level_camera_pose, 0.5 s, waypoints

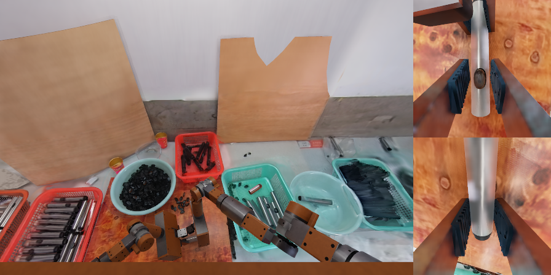R -30 912 273, 4 98 -18, -24 18 95, 22. L -98 891 255, 45 88 13, 25 1 -97, 22. Base. Camera 946, 0 73 69, 100 1 0
R492728318504598482476518595022 L476723314545588513525501403022 B500500500

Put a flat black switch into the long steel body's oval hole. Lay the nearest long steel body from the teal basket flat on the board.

R492728318504598483476518595037 L475721314546588513525501403020
